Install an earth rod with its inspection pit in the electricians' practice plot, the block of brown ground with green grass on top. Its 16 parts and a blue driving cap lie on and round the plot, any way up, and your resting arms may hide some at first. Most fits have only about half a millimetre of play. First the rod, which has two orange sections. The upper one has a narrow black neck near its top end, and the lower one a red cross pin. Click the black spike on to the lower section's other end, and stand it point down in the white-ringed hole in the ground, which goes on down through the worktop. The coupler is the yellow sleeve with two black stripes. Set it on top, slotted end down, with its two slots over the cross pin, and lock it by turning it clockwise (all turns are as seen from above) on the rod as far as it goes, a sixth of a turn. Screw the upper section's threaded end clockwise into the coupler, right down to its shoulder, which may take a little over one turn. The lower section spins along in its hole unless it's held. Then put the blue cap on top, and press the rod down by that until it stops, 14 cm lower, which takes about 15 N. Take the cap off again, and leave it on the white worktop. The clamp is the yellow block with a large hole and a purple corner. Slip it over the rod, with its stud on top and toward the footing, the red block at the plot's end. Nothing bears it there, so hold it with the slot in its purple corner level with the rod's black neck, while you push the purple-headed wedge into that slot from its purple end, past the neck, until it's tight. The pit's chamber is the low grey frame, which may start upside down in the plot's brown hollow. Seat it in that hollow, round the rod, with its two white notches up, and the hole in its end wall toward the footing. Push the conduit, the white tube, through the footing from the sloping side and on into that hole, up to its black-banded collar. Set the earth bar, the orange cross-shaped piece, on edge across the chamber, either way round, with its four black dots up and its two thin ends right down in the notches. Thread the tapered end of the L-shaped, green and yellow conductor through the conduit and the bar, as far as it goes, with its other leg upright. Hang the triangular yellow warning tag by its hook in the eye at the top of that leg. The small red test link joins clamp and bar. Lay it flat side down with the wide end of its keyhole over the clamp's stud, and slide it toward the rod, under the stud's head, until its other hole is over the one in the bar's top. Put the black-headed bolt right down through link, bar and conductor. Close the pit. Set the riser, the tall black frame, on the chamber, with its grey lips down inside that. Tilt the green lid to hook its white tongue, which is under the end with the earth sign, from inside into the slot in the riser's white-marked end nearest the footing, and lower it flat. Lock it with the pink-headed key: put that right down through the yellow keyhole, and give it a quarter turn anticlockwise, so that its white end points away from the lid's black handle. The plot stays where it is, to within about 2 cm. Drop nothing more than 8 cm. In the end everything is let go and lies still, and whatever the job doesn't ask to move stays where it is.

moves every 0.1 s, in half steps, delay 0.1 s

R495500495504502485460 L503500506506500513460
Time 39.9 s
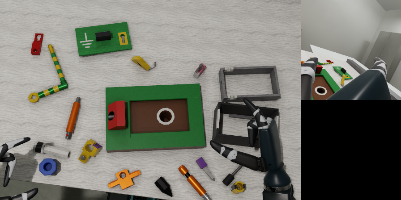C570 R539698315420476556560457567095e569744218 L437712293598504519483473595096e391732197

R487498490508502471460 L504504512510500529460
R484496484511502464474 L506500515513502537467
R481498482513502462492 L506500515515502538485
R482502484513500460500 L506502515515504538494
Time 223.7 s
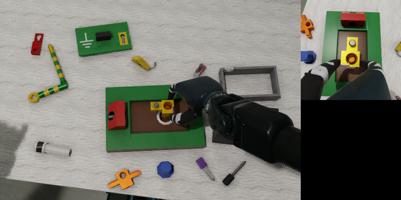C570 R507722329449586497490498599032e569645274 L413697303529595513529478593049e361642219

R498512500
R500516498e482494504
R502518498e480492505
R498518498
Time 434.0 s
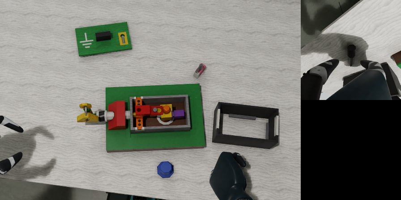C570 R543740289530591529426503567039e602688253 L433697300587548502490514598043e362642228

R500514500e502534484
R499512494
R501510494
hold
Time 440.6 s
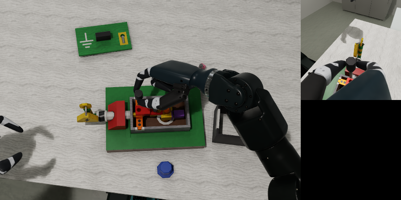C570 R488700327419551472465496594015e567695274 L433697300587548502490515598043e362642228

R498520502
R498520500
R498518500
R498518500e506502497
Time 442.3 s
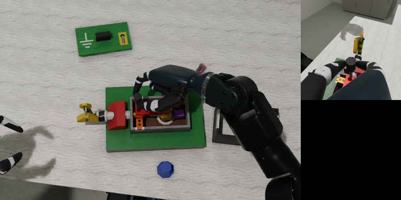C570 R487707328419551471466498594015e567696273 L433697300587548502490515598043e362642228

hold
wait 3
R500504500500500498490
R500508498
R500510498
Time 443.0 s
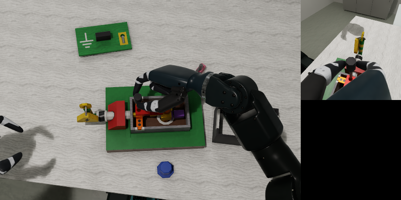C570 R487707328419551471465498594015e567696273 L433697300587548502490515598043e362642228

R500512500
R498512500
R498512500
R498516500
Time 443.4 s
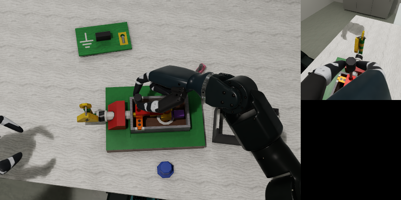C570 R487708328419551471465499594015e567696273 L433697300587548502490515598044e362642228

R498518500
R498518500
R498518500
R500522500
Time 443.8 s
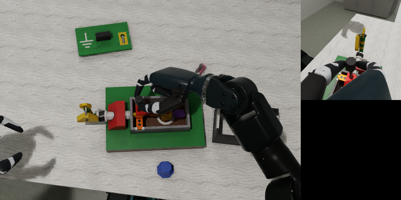C570 R488710328420552470465499594015e567697273 L433697300587548502490515598044e362642228

R500520502
R500522502
R500522502
R498520502
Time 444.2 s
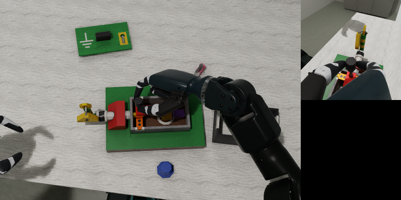C570 R488712327420551470465499593015e566699272 L433697300587548502490515598044e362642228

R500522502
R500524500498500498490
R500524500
R500524500
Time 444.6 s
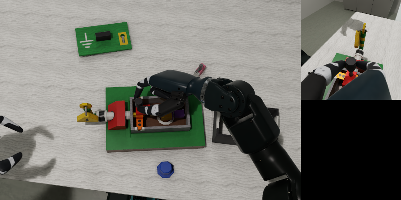C570 R488714328419551470465499594015e566700272 L433697300587548502490515598044e362642228

R500524500
R500522500
R500524500
R500524498
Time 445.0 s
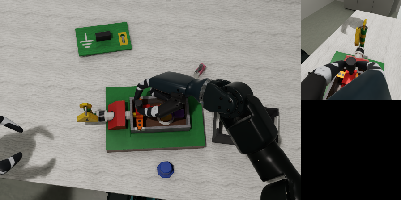C570 R487717328420551470464499593015e565701272 L433697300587548502490515598044e362642228

R500524498
R500522498
R500520498
R500520498
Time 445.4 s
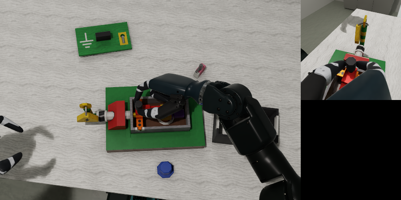C570 R487719328419551470465499593015e565702271 L433697300587548502490515598044e362642228

R500520500
R502520500
R502520498497502496490
R502518498
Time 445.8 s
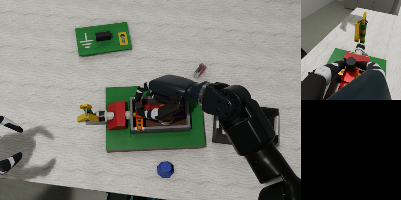C570 R487721328420551470465499593015e565703271 L433697300587548502490515598044e362642228

R502518498
R502520498497502496490
R504522497
R504520497
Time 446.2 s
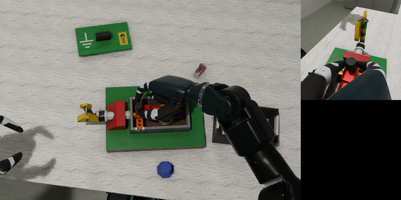C570 R487722328419551470465500594015e565703271 L433697300587548502490515598044e362642228

R504522497
R504522497
R503522496
R503522496
R504522497497500494490
R500500500500500500490
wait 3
R498500498500500500527
R498500498500500500527
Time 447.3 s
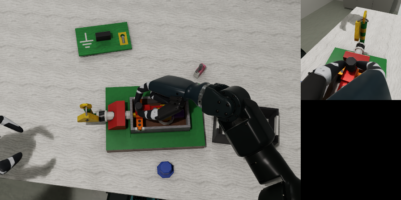C570 R487722328419551470465499594016e565703271 L433697300587548502490515598044e362642228

R498500500500500500517
R498496500500500502506
R496492501
R498494500
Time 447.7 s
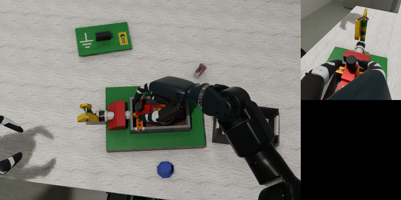C570 R488723328420551470465500594030e565703271 L433697300587548502490515598044e362642228

R496494501
R498494500
R498494500
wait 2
R508484503
R517470506
R530456510
R536446513
R551450505506502499500
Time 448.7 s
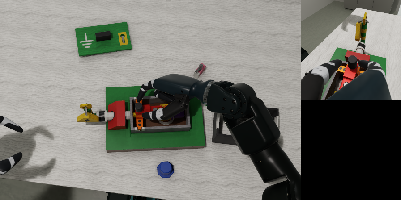C570 R491718328419551469465501594030e567701271 L433697300587548502490515598044e362642228

R566458495512504498500
R554476493508504497500
R559488490506506497500
R569492485506508497500
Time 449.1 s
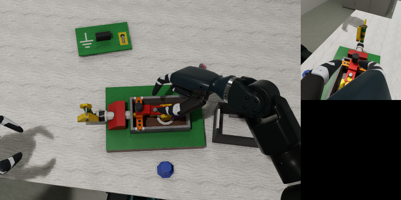C570 R500710328419553474467494594030e575698269 L433697300587548502490515598044e362642228

R570492482508508497500
R581496485508512497500
R582500481505512495500
R578502483505512495500
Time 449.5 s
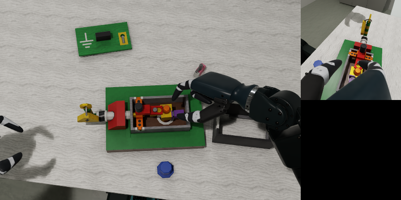C570 R511709324420556480470491595030e585699263 L433697300587548502490515598044e362642228

R580504483505514493500
R582504481503516494500
R580506481503516494500
R582510483501516492500
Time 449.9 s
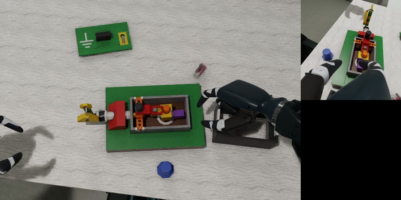C570 R525708321421559488477488597030e595699255 L433697300587548502490515598044e362642228

R582514481499516492500
R578512481499516492500
R578516481499518492500
R578518479497518490500
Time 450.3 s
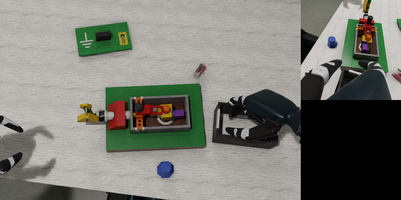C570 R538710317423563495485489598030e604698246 L433697300587548502490515598044e362642228

R576520480495518491500
R576522480495518491500
R576526480495520493500
R570526482493518493500
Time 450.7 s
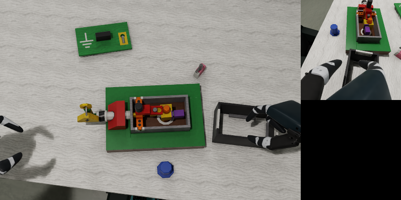C570 R551714314426567502495492600030e610696238 L433697300587548502490515598044e362642228

R560530484491516493500
R549528487491514495500
R541524488492514497500
R531520492496512497500
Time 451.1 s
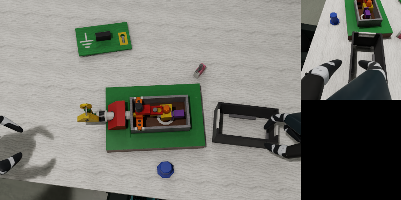C570 R561719311429570504504498600030e613695232 L433697300587548502490515598044e362642228

R520520495498506498500
R506520497
R500518500
R500518502
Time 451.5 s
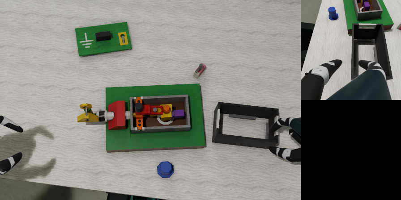C570 R564722311430571506507499600030e614696229 L433697300587548502490515598044e362642228

R500518500
R498518500
R498518500
R498512500
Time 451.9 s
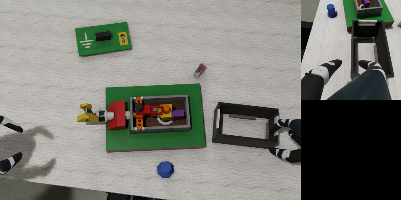C570 R565724311430571506508499600030e614697229 L433697300587548502490515598044e362642228

R500506500
hold
hold
hold
R496512503502502500493
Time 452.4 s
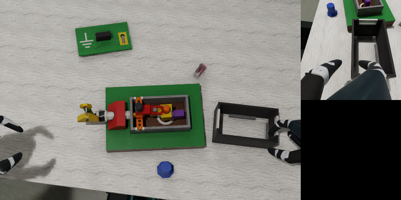C570 R564725311430571506508499600030e614698229 L433697300587548502490515598044e362642228

R492520503502502500493
R490522497
R490518497
R492516499
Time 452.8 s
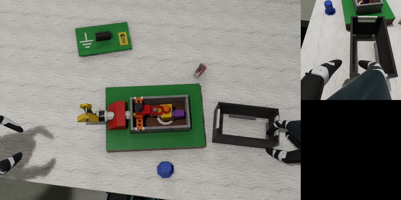C570 R564728311430571508509498600030e613699228 L433697300587548502490515598044e362642228

R492516499
R492514499
R494512499
R494510501
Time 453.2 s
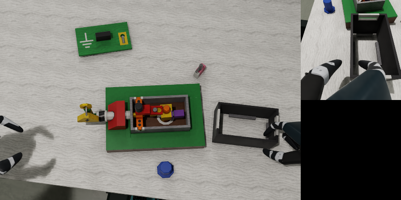C570 R563730311430571508509498600030e613701228 L433697300587548502490515598044e362642228

R496506501
R496502501
hold
hold
